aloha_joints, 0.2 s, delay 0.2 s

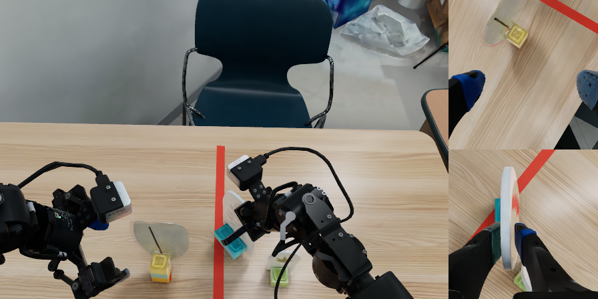R joints 23 21 -34 88 28 8 -59, 351 -62 137, 46 33 -82, 61 -79 2, 5. L joints -34 -73 52 114 -63 -24 49, 249 143 207, 24 -44 -86, -89 -46 -1, 84. Camera -31 1 789, 63 -4 -77, -2 -100 3
[-0.585, -1.272, 0.902, 1.997, -1.105, -0.418, 0.861, 0.90, 0.396, 0.367, -0.590, 1.531, 0.489, 0.141, -1.024, 0.06]

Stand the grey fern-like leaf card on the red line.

[-0.585, -1.272, 0.902, 1.997, -1.105, -0.418, 0.861, 0.91, 0.522, 0.431, -0.680, 1.409, 0.586, 0.601, -0.930, 0.00]
